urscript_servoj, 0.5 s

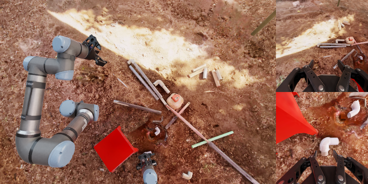R joints -29 -68 -161 -31 91 -6, 229 -226 56, 6 16 -98, 92 -39 -1, 63. L joints -43 -53 -111 -85 69 42, 375 446 457, 49 0 -87, 1 -100 1, 88. Camera 260 -91 1320, 18 25 -95, 81 -58 0
servoj([-0.5024, -1.1923, -2.8084, -0.5378, 1.5910, -0.1008]) # right
rq_move(72) # right
servoj([-0.7584, -0.9277, -1.9352, -1.4811, 1.2128, 0.7245]) # left
rq_move(0) # left

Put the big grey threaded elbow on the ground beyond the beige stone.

servoj([-0.4992, -1.4247, -2.8512, -0.2628, 1.5904, -0.0960]) # right
rq_move(83) # right
